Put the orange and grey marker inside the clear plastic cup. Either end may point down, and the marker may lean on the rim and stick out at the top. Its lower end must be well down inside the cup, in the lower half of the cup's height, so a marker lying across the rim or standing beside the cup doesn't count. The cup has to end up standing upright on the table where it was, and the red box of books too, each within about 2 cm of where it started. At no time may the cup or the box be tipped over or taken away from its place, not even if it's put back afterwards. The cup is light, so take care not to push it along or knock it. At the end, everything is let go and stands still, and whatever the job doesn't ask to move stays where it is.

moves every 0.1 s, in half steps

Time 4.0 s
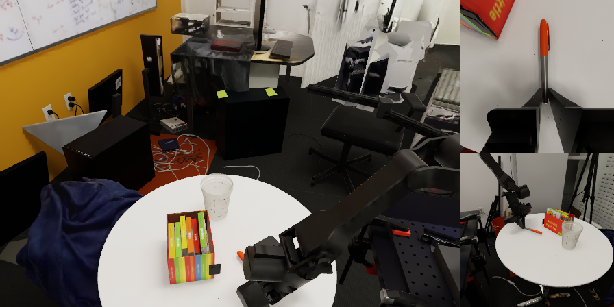C535 R530657352481594529583499556008

R496432505499506506492
R495406506494510509492
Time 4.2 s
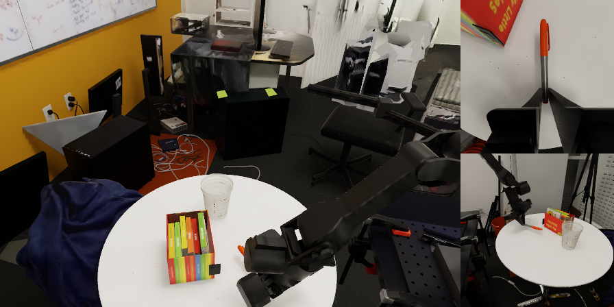C535 R530650352480594529584501554008

R488380518484528519492
R482366527475542527492
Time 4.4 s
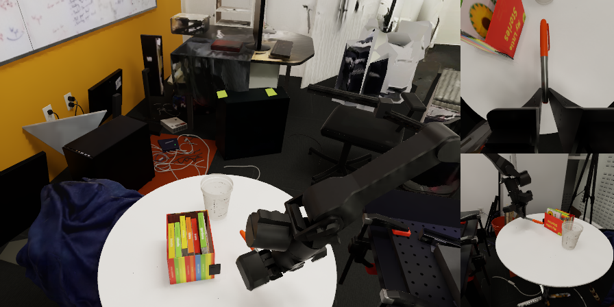C535 R529638354477594525589510544008

R477376533469554532492
R473390538465556534492
